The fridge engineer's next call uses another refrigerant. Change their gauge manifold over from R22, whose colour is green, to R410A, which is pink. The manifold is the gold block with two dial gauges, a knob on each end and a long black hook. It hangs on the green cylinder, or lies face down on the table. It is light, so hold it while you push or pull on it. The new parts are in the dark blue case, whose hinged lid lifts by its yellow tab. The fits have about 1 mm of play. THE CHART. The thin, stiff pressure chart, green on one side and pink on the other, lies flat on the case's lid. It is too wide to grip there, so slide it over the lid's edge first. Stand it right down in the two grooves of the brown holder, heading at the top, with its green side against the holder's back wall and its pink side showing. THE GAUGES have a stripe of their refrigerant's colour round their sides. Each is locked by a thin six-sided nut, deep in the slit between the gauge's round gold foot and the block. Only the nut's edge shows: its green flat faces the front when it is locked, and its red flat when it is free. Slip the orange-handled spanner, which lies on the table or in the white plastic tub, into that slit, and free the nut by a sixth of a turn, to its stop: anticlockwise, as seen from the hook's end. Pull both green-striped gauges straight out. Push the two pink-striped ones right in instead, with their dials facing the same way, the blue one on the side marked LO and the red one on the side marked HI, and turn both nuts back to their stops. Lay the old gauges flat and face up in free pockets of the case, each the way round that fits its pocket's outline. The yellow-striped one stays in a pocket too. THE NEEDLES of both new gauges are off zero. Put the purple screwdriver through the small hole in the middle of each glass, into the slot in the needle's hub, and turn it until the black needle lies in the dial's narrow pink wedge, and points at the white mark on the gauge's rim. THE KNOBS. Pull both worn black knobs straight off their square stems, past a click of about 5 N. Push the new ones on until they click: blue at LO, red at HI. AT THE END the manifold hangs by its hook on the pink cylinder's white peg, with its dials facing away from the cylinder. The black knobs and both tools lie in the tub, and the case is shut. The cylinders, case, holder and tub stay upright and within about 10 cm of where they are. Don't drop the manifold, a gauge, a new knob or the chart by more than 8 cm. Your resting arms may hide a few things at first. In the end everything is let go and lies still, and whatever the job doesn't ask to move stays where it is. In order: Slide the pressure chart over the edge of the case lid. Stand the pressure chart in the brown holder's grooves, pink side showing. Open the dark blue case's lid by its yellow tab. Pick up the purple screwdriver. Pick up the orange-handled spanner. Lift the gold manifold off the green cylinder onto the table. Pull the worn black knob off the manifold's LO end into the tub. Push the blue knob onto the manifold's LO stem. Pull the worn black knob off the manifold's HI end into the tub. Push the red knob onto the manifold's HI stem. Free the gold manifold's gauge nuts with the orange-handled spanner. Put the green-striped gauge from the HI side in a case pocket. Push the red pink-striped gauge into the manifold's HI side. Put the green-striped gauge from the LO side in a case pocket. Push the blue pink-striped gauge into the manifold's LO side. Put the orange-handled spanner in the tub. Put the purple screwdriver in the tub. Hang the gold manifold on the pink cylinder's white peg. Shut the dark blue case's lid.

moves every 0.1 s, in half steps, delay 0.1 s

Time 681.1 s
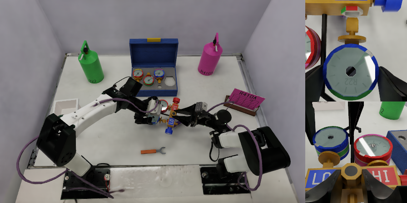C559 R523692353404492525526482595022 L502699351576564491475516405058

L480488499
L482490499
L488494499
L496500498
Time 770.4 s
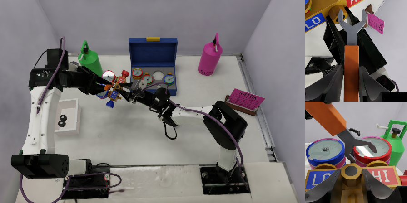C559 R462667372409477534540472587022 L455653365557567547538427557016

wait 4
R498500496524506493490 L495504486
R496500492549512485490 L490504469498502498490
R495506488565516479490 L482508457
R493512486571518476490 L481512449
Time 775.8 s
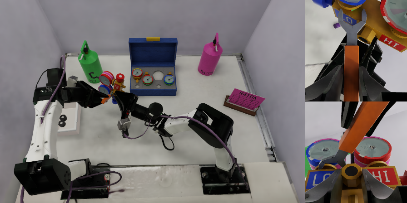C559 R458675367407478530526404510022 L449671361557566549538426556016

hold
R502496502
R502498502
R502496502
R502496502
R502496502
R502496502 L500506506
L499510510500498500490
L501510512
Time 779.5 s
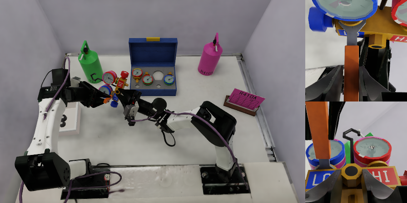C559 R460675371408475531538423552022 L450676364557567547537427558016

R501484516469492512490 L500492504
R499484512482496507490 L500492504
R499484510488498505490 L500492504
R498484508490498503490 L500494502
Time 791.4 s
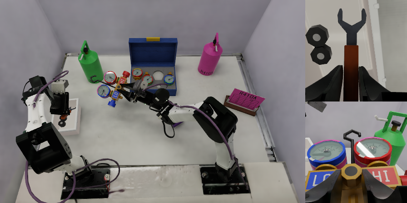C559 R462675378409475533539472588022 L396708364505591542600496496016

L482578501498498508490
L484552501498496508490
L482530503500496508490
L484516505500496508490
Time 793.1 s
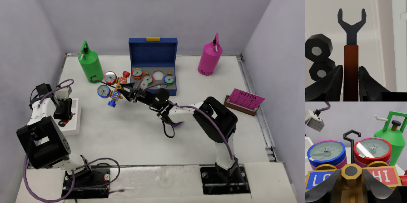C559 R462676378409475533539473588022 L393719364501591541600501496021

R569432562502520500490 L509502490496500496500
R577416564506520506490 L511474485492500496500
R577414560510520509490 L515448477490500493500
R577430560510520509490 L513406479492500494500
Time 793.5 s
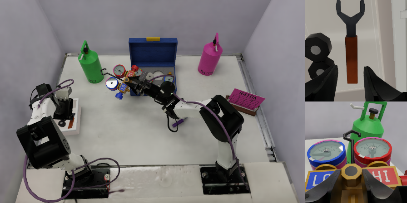C559 R471673389412479542547474584022 L394719363501592539600500496028

R577450558508520506490 L509370486
R575468558506520504490 L522356495506502502507
R575474558506520504490 L540358500512506505507
R573484556508520504490 L594408497522520507505
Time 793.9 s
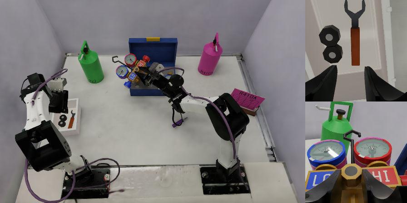C559 R482670400418476551556473578022 L393701365500591542600502495032

R569496556508518504490 L634448499530530510500
R565518554508518504490 L667482493534538508500
R559542553506516504490 L668494499540542504500
R538546536502510500490 L662492511544540498500
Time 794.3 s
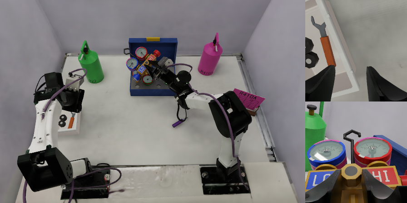C559 R493670409423474559564472571022 L416694363507585553596509474034

R519540517 L661492517546540492500
R506516498 L665488519545540486500
R502500492 L667484517545540480500
R501500490 L667482519543536474500
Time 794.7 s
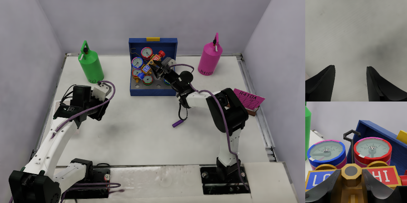C559 R498675415426476563567473569022 L443697361526574562585513449034

R501502490 L669480517544532468500
R501502490 L673478519540526462500
R500504492 L675476519538522456500
R498508492 L677482521533518452500
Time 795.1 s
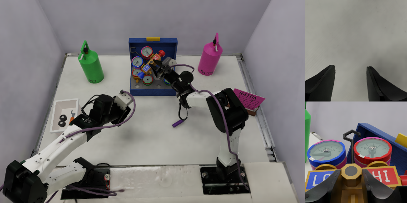C559 R498674414426474562568472568022 L469700359548561563572514432034

R498512494 L677488519531516448500
R498510496 L677492519529514445500
R498506496 L677492519529514441500
R498504498 L675494519529510437500
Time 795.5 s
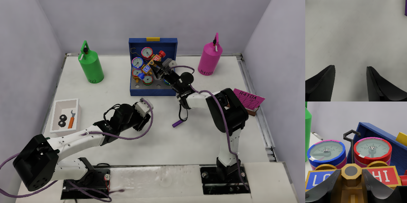C559 R498675414426474562567472568022 L495708357565548559563509423034

L671496517527510435500
L668508511523510439500
L666514509521510441500
L625476517519504449500
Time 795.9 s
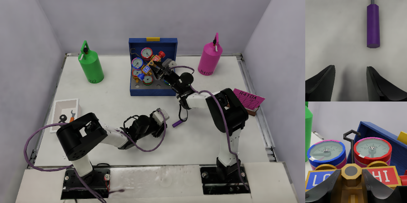C559 R498675413426474562567472569022 L518724355576536554556504417034

L583436520518500455500
L535424518512496467500
L521432517509496474500
L517446515507496480500
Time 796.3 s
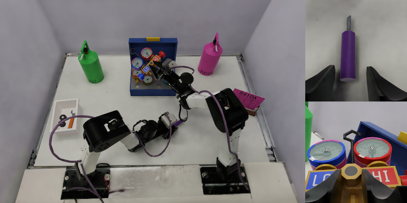C559 R498675413426474562567472569022 L529725355582523553554501416034

L515452513505496482500
L513458511505496484500
L510468509503498488500
L504480504502498494500
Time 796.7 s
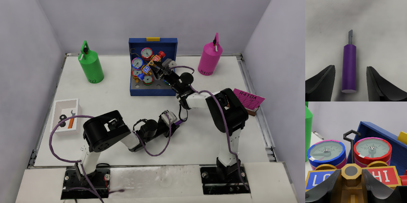C559 R498675413426474562567472569022 L531721357582517554555500417034

L502488502
L500494500
hold
hold
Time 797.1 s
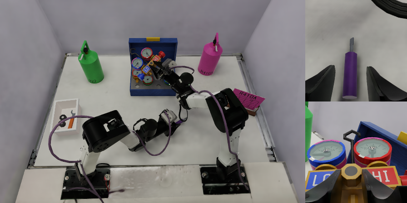C559 R498675413426474562567472569022 L531719357582515555556499417034

L500504498
L500504498
L498504500
L498504500
L498504500
L500504498
L498504500
L508520506
L515530511500502500500
L521540513
L515554511500502500500
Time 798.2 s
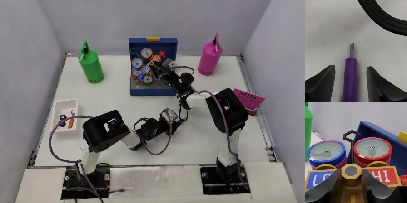C559 R498675413426474562567472569022 L533718359582513555556499417034

L508554506
L506540506
L508530506500502500500
L508526506
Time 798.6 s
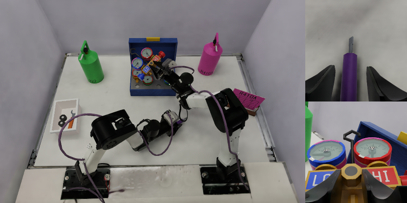C559 R498675413426474562567472569022 L534724359582514555556499417034

L506532506
L502536504
L498538502
L498532502498502504500
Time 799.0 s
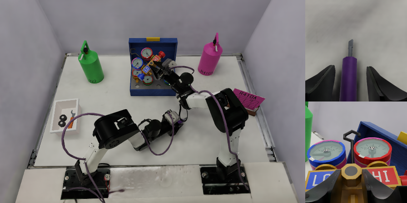C559 R498675413426474562567472569022 L536725360582514555556499417034

L498524502
L498522502
L496524500
L496524500
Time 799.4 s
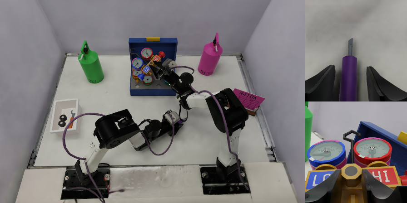C559 R498675413426474562567472569022 L536726360582514555556499417034

L496524500
L496524500
L498518500498502502466
L500506498500500500466
L502502498500500500479
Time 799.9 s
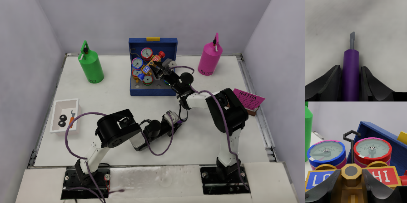C559 R498675413426474562567472569022 L535728361582515555556499417019

L500502496500500500484
L500502498500500500484
L500502496500500500484
hold
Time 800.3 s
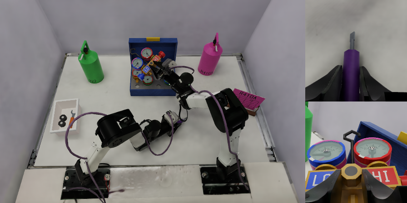C559 R498675413426474562567472569022 L535728361582515555556499417017

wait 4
L494486498494500506490
L490470493487500509490
L459448488470496506490
L431428480452490501490
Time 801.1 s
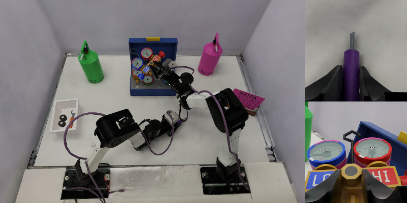C559 R498675413426474562567472569022 L535727360582518555556498417017

L399428477436486497490
L381444480426482496490
R500502502 L371472471418484500490
R500504502500502498490 L366496461412486505490
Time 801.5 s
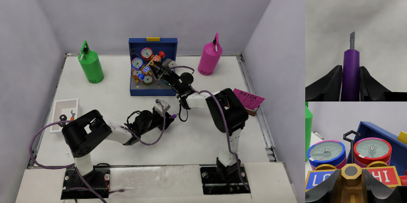C559 R498675413426474562567472569022 L521712360579526556562477425017

R499516472501502484490 L366502455408488505490
R501530442503502472490 L366500451408488505490
R503540412502502462490 L367500449406490505490
R501522398506502460490 L373494449408490503490
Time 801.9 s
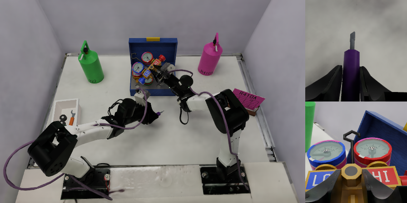C559 R498682409424482562565468569022 L501706361573544552568452445017

R505498400514502463490 L378482453410490499490
R511494406516504463490 L380476452412490495490
R515506411514506463490 L378474451410488495490
R517524411510506458490 L378470451410486495490
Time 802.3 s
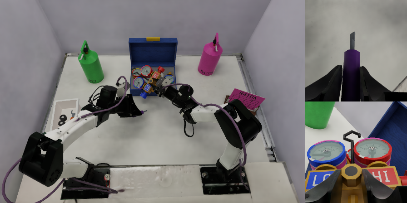C559 R497685392420494560555454569022 L480703362568561542573436475017

R515534413510506458490 L420480458436494497490
R513538413510504458490 L462496462462502498490
R512536425510504464490 L496504454478510497490
R512536435510504468490 L508498462488510495490
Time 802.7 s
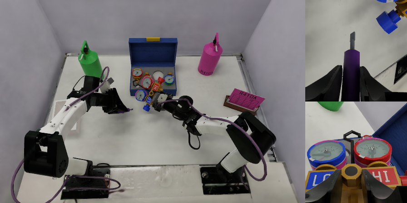C559 R497690376419506559545442568022 L466700363564569532573432500018

R511540452511506475490 L507494474494508496490
R512546463511506479490 L507492480496508496490
R510556468509504478490 L522504493498506496490
R508558470507504480490 L536516504498506494490
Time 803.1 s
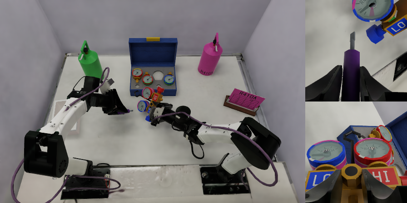C559 R498697367420515558535434566022 L467700362565570531573432500018

R503536482507502488490 L546526510498506496490
R500520492504502494490 L543534512496504496490
R502502502 L536534506494502498490
R502492506506504502490 L528532499492500498490
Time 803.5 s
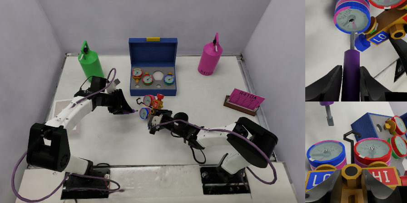C559 R498705363421522557530432567022 L473704364567569528572431497018

R502492506506502502490 L518522495494500500490
R502494504 L508514492
R500496502 L502506492
L501504490
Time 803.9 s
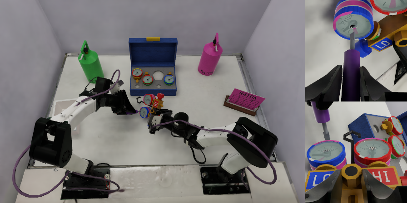C559 R498704363421520558531431566022 L476707365567569528572431498018

L501504488
L501506488
L501504488
L501504490
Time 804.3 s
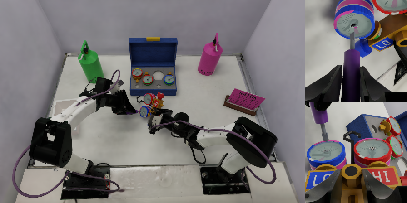C559 R498704363421519559531430564022 L476707365567569527572431498017

L498502492
L498500494
L498498494
L498498496
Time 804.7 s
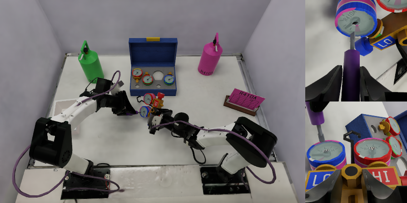C559 R498703363422519559531430564022 L476708365567569527572431499018

L498498496
hold
hold
hold
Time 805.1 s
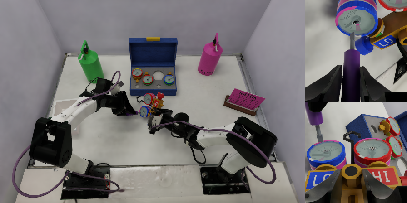C559 R498703363421519559531430564022 L476708364567570526572431499018

L500496500
L500496500
hold
hold
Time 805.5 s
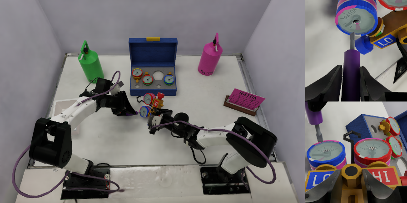C559 R498703363421519559531430564022 L476707364567570526572431499018

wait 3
L504502504
L510504509500498498490
L511504513
L515508515
L517512517
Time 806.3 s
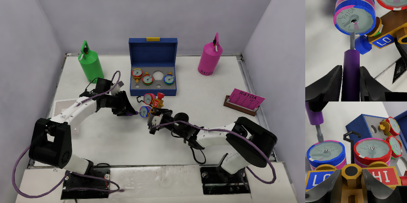C559 R498703363421519559531430564022 L476707364567569526572431500018

L515512517
L509512517
L505510514500498502490
L503508514
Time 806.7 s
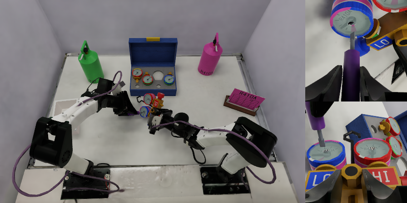C559 R498703363421519559531430564022 L477708364567569526572430500018

L503508514
L505508512
L505504512
L505498512
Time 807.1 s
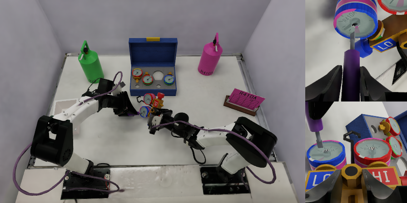C559 R498703363421519559531430564022 L477709364566570525573431501018

L503492512
L501492510
L502494504
hold
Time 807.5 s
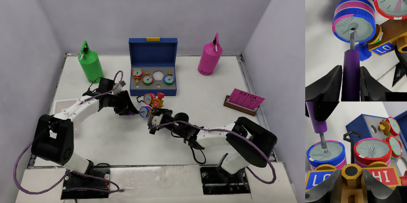C559 R498703363421519559531430564022 L478709366566570526572431500018

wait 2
L502502500
L504502502500502498490
L504504502
L506506504
L508506504
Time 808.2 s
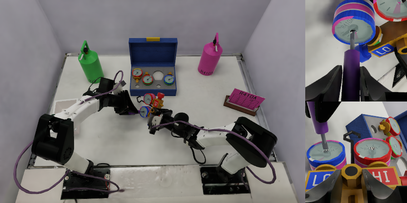C559 R498703363421519559531430564022 L478709366567570527572431500018

L508506504
L510506503
L510506503
L508506500
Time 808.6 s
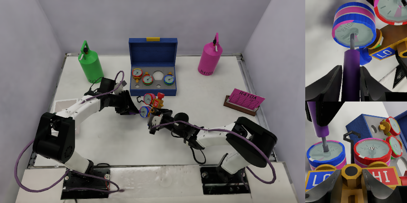C559 R498704363422519559531430564022 L479710367567570526572431500018

L504504500
hold
hold
hold
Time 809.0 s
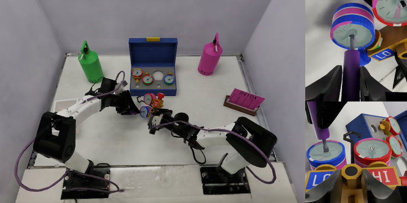C559 R499704363422519559531430564022 L480710367567569526572430499018

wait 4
L504504502486490491490
L508504504475478483490
L508504504467470478490
L504504500463466476490
R498496500 L500500498463466474490
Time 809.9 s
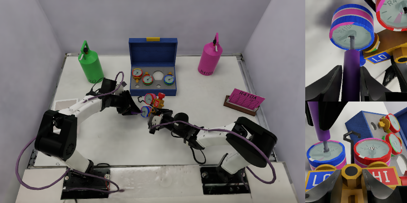C559 R499704364423520560532430564022 L481711368568568526568427512018

R496496500 L500500498461466474490
R496496498 L500500498461466474490
R496496498 L500498500461464474490
R496494500 L500498500463464474490
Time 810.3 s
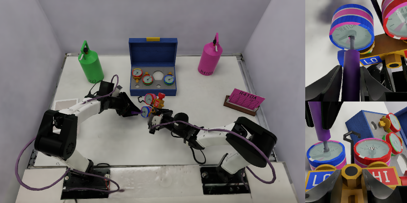C559 R499704364423520560531430564022 L481712368571565526556425536018

R496494500 L500498500463464474490
R496492500 L498496500463466474490
R496490500 L498494500463466474490
R496490500 L498494498465468476490
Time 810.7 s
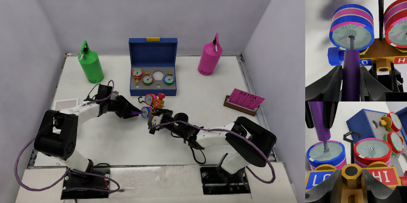C559 R499705364423521560531430564022 L480713367573563527540428557018

R496490500 L498496496467468478490
R496490498 L496496494475474483490
R496490498 L496496494479480487490
R496490500 L494494494485484489490
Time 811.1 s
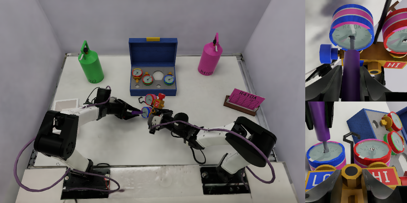C559 R499705364423521560531430565022 L480714367575560529525435572018

R496488500 L496496494486486491490
R496488500 L496496494490490493490
R496490500 L496494494494494496490
R496490500 L496494494
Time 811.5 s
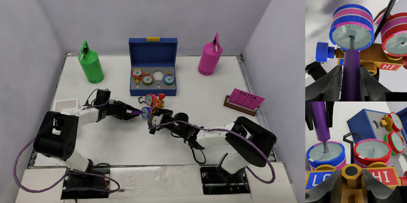C559 R499705364423521560531430565022 L480714367575559529518439577018

R496490500 L496494494
R496490500 L496494494
R498490500 L496496494
R498492500 L498496494
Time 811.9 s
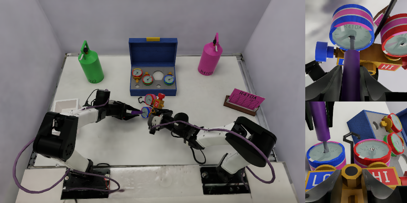C559 R499705364422521559531430564022 L480714367575559530517439578018

R500494500 L500500496
R500496502
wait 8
L496502494504508504490
L495502488509516511490
L489494483508516508490
